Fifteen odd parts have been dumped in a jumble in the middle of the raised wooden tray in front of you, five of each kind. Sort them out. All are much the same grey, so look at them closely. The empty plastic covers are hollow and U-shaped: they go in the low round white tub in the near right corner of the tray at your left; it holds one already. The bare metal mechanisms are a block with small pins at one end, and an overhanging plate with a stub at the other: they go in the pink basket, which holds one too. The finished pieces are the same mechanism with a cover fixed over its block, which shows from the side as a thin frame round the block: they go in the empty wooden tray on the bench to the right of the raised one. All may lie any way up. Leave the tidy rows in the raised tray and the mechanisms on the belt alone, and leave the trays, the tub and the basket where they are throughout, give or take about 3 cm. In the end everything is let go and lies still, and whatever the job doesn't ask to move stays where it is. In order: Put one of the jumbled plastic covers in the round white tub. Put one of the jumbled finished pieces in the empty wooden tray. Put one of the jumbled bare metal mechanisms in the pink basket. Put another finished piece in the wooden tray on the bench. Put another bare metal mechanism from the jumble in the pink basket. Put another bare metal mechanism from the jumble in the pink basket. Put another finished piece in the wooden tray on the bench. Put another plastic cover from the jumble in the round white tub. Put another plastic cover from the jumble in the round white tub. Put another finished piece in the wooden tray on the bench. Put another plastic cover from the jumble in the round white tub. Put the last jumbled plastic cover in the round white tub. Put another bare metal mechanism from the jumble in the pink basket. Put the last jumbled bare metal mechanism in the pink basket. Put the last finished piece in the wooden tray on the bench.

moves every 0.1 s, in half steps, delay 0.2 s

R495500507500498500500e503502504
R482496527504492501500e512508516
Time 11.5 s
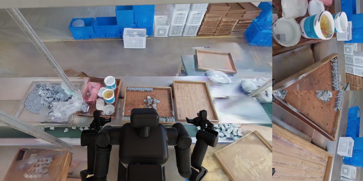C556 R617769365469557576593502536107e586752257 L429770367523556580597497474107e438741243

R461490554508482501500e525514535
R440486577510472501500e538520555
R423480594512464500500e551522572
R408474602512456496500e559518586
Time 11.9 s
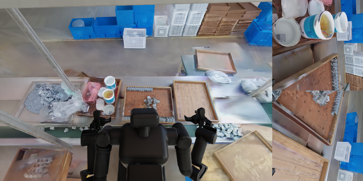C556 R610768374460554574588501547107e590754263 L429770367523556580597497474107e438741243

R397470602511452492500e563512600
R391468599510448488500e566502608
R391472586509448480500e569488613
R402478575506448475500e567474614
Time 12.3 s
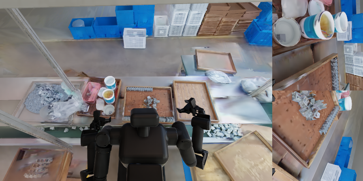C556 R590762394440552561568493573107e603755281 L429770367523556580597497474107e438741243

R416488561502450469500e567460612
R440498549501456462500e564446606
R467506537498462458500e560436592
R494514529496466456500e556428581
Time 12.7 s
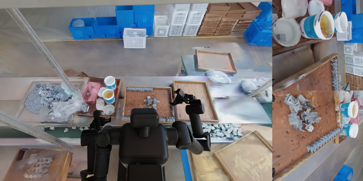C556 R573760406435565539535480591107e616748303 L429770367523556580597497474107e438741243

R526518525493474454500e552422565
R551520519493482454500e546420550
R569516514492488457500e540424537
R580512509492494461500e532430526
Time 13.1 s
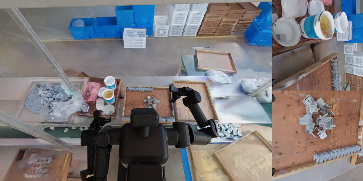C556 R577764411453585524510477597107e626734316 L429770367523556580597497474107e438741243

R582506506493498467500e526438514
R573504502494500473500e521450507
R559502500495500480500e515462504
R536500499496500488500e508478501
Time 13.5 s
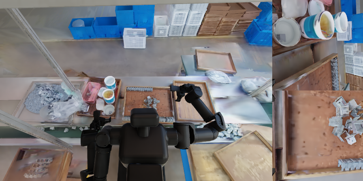C556 R592766412474595518502482598107e632722320 L429770367523556580597497474107e438741243

R516498500e504490501
hold
hold
hold
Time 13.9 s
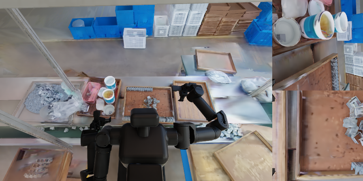C556 R597766412479596517501483599107e634718321 L429770367523556580597497474107e438741243

hold
L505498505502502500500e499504504
L519496518504508497500e494514513
L540492537509514495500e488530530
L561484556513522494500e483542547
L583476569517530493500e477552564
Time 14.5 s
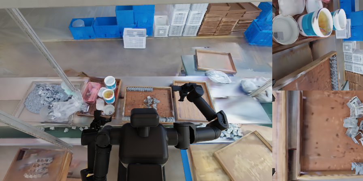C556 R597766412479596517501483599107e634718321 L433770370528553580595496469107e436745247

L600468577521536495500e473556579
L616462576522544499500e471556593
L628456575523550503500e467554610
L635450567525552506500e467546622
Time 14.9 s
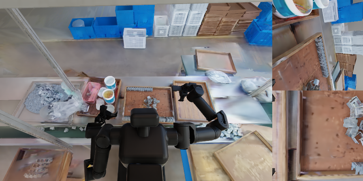C556 R597766412479596517501483599107e634718321 L452764385550542576584500445107e431754262

L639452555524556515500e464534628
L638458543523558523500e463522637
L626468532524558529500e463508639
L608482521524556537500e463492637
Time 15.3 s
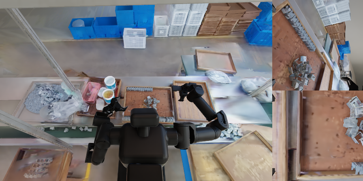C556 R597766412479596517501483599107e634718321 L479756396573538558555518419107e424761286

L585498514521550546500e461476633
L563512513520546552500e462462627
L535522515518540556500e464452616
L505530521516534558500e464444602
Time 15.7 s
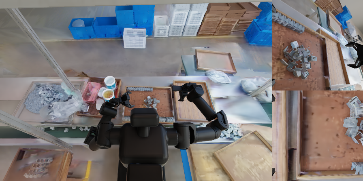C556 R597766412479596517501483599107e634718321 L497755399575555536512542410107e416757312

L481534525515526561500e466438588
L460532532513518559500e468436575
L446528534512514555500e470436561
L436520535511508549500e472440546
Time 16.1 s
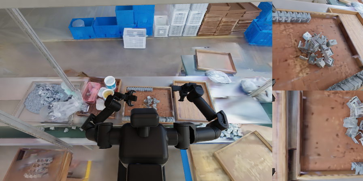C556 R597766412479596517501483599107e634718321 L494763404552580529475547415107e409746330

L434514532508504541500e477448534
L441508529505502534500e481458525
L453504521504500526500e488468518
L471502512504500516500e493482509
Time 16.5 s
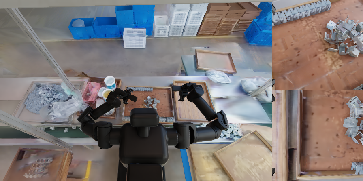C556 R597766412479596517501483599107e634718321 L482766410527591533458541419107e405736338

L489502506501500506500e497492505
hold
hold
hold
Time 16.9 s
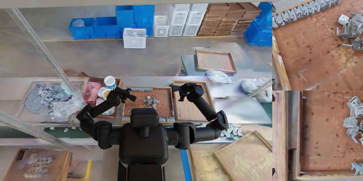C556 R597766412479596517501483599107e634718321 L478766412521592534455540420107e403733340

hold
L505498503502504502500e501498504
L522492513508510501500e508498511
L544484528518518499500e515496522
L568476539525526503500e525494535
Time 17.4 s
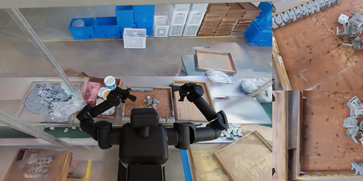C556 R597766412479596517501483599107e634718321 L480766413521591535452541422107e405733341

L589470544531536504500e535488546
L613462542537546503500e540480553
L626460534539552504500e545472558
L638458521542558508500e552464563
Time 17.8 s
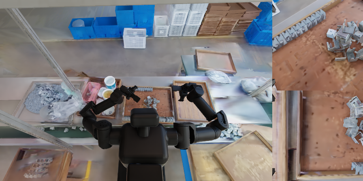C556 R597766412479596517501483599107e634718321 L498760421531582548435555448107e411730349

L644462504542564512500e558456564
L643472485540570514500e562446564
L633488471537572519500e563436560
L611504458534572525500e564428553
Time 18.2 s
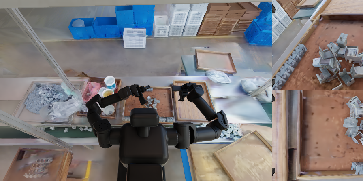C556 R597766412479596517501483599107e634718321 L528753422551569551419558502107e421721361

L584520452529570532500e563422547
L554536454524568537500e562418540
L521544463520562540500e559418530
L488548475516554544500e553420521
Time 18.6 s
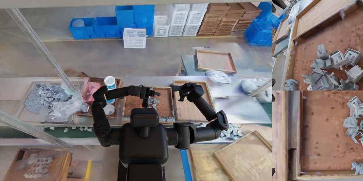C556 R597766412479596517501483599107e634718321 L547757410560572535425535556107e434707371

L466544487512544545500e550424513
L451536499508536543500e546430508
L443526508506526540500e539440503
L443514514505518534500e530450500
